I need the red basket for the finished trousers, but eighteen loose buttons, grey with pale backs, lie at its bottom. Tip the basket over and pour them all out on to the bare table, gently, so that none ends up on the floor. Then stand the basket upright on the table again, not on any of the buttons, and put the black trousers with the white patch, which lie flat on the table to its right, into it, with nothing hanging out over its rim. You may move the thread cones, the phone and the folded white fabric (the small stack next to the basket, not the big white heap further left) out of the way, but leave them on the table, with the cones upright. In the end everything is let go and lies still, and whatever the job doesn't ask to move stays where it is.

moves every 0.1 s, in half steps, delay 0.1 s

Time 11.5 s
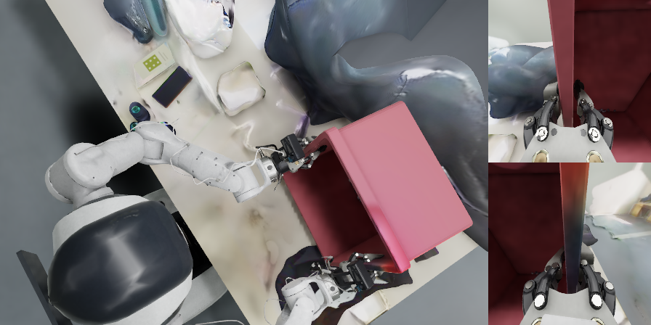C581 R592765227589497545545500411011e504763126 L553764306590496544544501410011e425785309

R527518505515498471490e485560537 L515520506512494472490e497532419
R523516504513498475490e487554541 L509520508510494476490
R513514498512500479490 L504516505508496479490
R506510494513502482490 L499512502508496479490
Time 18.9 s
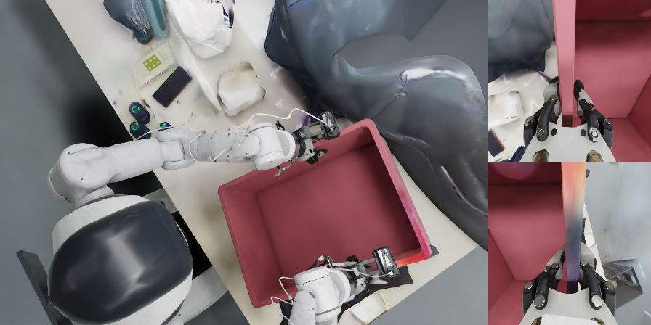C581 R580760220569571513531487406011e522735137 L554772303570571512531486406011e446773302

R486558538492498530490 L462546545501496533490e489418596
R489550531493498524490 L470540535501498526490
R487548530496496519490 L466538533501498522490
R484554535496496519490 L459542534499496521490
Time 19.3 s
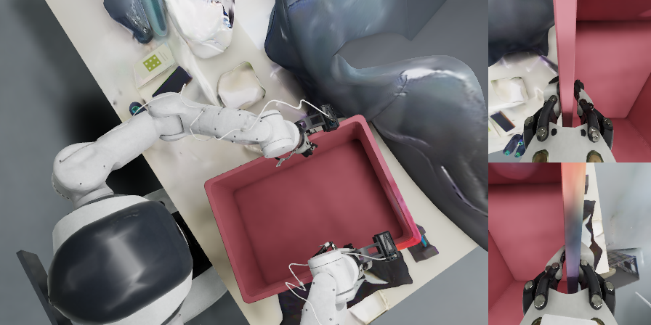C581 R577772227551585510535490407011e527731146 L547781309552585509535488407011e444758322

R479562539495496520490e514496539 L450548540500494523490
R486540524496496514490e507484523 L467532527501496514490
R487534522497496510490 L469530528502496513490
R484542535498496511490 L461536535501496514490e475480530
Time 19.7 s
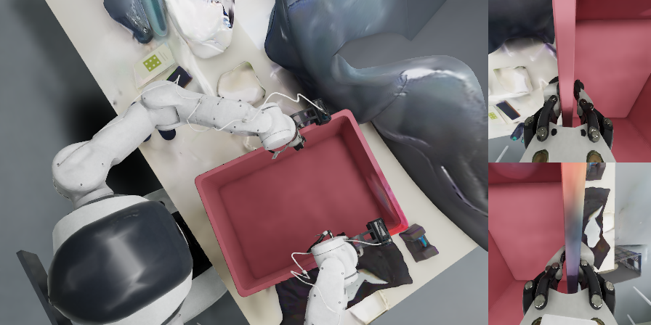C581 R574781234541591510540493408011e529731152 L540788314541591510539492408011e441753329

R474558543496496514490 L448544544500494516490e469482533
R484538527497496510490e508494530 L465530531500496512490
R485536529498496508490e506490529 L467528532501496510490
R481540535498496508490 L459534538501496510490
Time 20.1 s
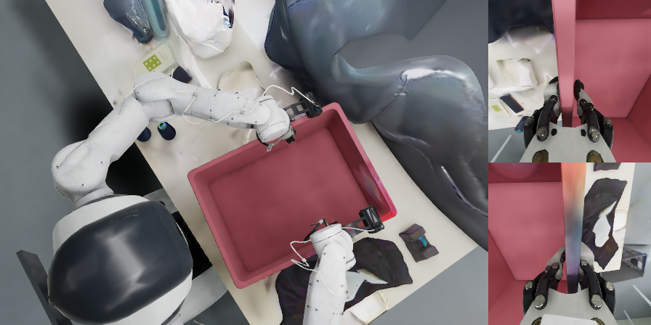C581 R570789241534593511543495410011e530733158 L533794321534593510542495410011e437750333

R473550545497496510490 L449542546500496512490e464486530
R481538528496498507490 L464532530499498509490e476476525
R483534529496498507490 L466528533502496508490
R477542538498498508490 L459532541501496510490
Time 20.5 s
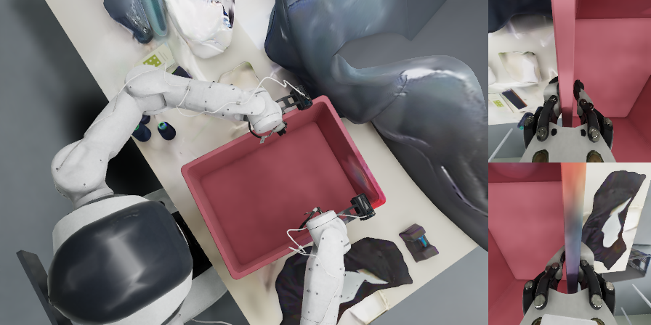C581 R565796250529595511546497411011e531735166 L526800328529595511546496411011e431748338

R468550546498496508490 L451542547498496511490
R479536527497498505490e500500531 L464532530498498508490e475486518
R478532529497498505490e499500532 L464530532499498506490e475480518
R473534537497498505490 L458530543500498507490
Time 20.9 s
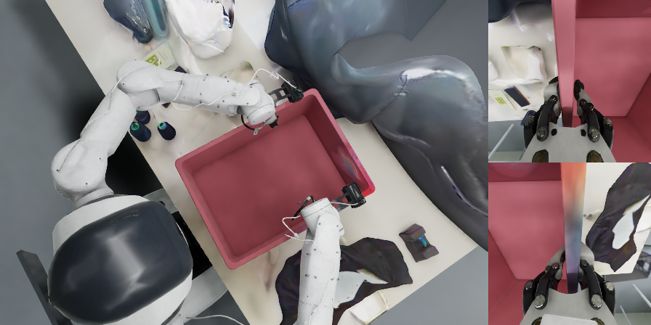C581 R560804258524596512548499412011e531737174 L519805335525596511548498412011e425748341

R465544547497498505490 L451538550502498508490
R476534528 L463532531500498507490
R476534528497498505490 L463532531499498506490
R472538535497498505490 L458536540499498506490e472492511
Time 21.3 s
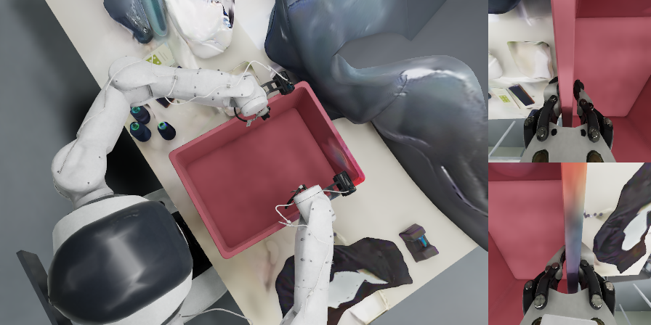C581 R555810267522597512549499413011e531740182 L512810343522597512549500413011e420747343

R469540537497500505490 L454540542498498508490e472488511
R474532529 L463532534498498508490
R482528522498500503490 L472528528
R486526515 L474528520
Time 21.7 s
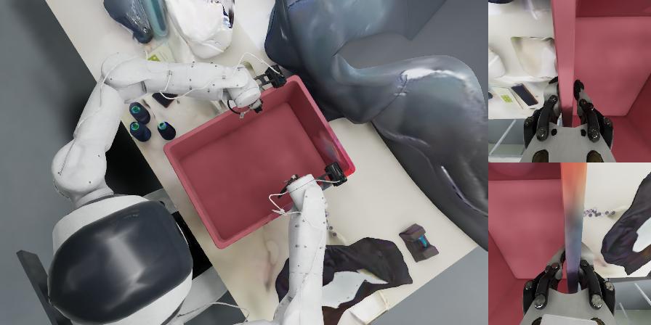C581 R550816274519597511550500413011e529744189 L506816350520597511550500413011e416746345

R489526510 L476528516
R491522507 L481524512
R492518505 L482520510
R493514503 L485516510e498490503
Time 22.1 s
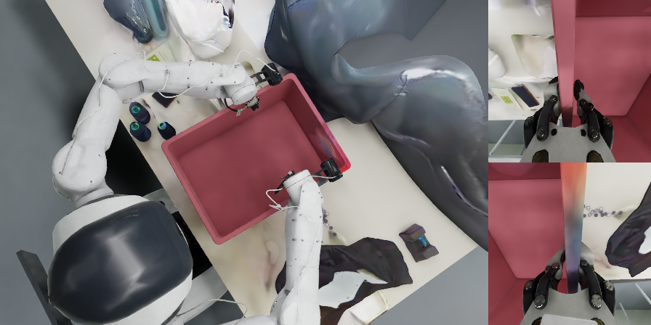C581 R548820277518598511551500414011e527746192 L504819353519597511550500414011e414747345

R498514499 L487516506e501490503
R499516497 L490516506
R499516497 L491518504
R500516496 L490520501
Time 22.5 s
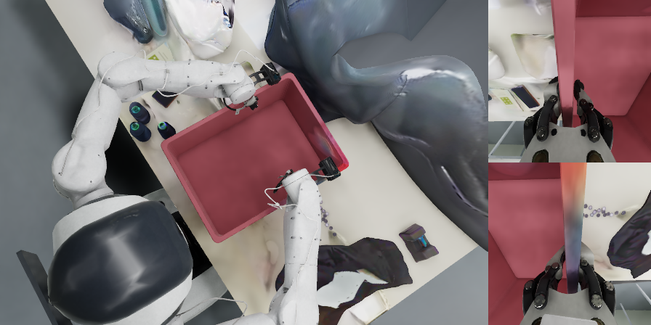C581 R547822278518598511550500414011e527748193 L503821354520597511550500414011e413745345

R501514494 L490516501
R500512493 L489512498
R500510493 L489510498
R501510491 L489510498
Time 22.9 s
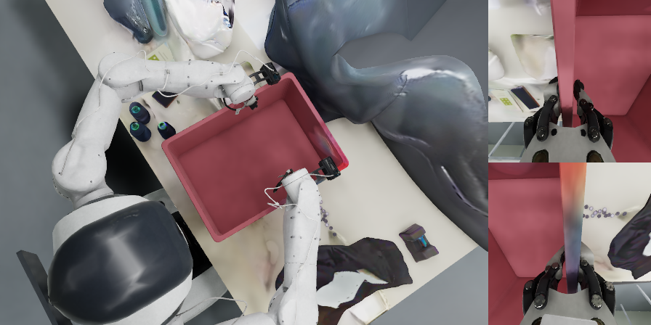C581 R547822279519598512550501414011e526748194 L503823354520597511551500414011e413746345

R501510491 L490510497
R500508493 L490510497
R500508493 L492506498
R501506494 L494506499
R503504495 L496504500
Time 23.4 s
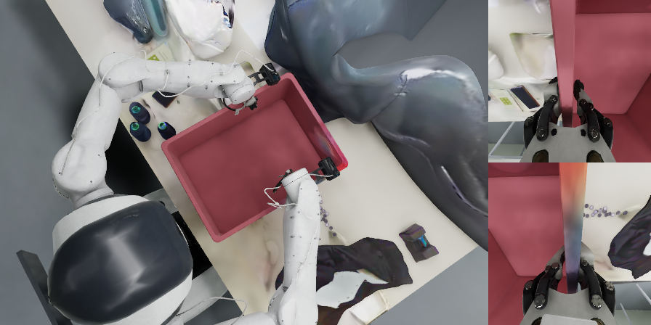C581 R546823278518598511551501414011e526748194 L502823354519598511551500414011e413746345

R503502495 L497502501
R504502498
R504502498
R505502496
R505502496
R504502498
R504502498
R504502498
R504502498
R504502498
R505502496498500499536 L497502501501500503535
R505502496498500499536 L497502501501500503535
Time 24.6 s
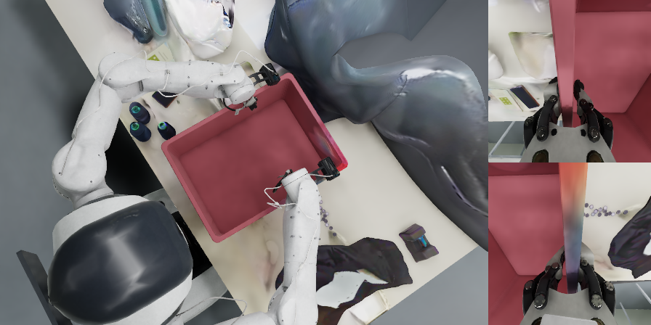C581 R546823278518598511550500414011e526749194 L502823354519598511550500414011e413746345

R500500500500498500527 L503498502501500498527
R494496506502496501508 L507496500501500498508
R495496504 L505498499
R496496502 L504498498
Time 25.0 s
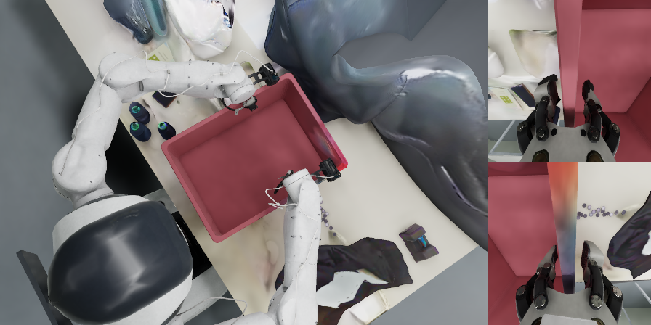C581 R547824277518598510550499414045e526748194 L501824354517598511551501414044e413746345

hold
R502472504500496500500 L500480500
R506450506500494500500 L500460500
R514416508501488498510 L502434504501500498508
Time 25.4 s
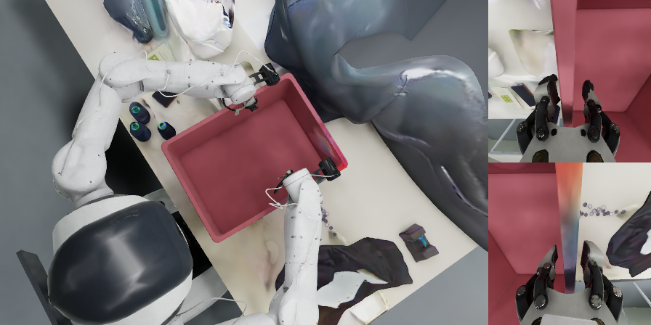C581 R547822277517598510551500414045e527747194 L501823354517598511551501414044e414746345

R515398506500484500510 L502418504501500498508
R527396486501486498511 L501410505500500496509
R536406463499488497506 L499410506500502496505
R537448443 L486430512503502495506
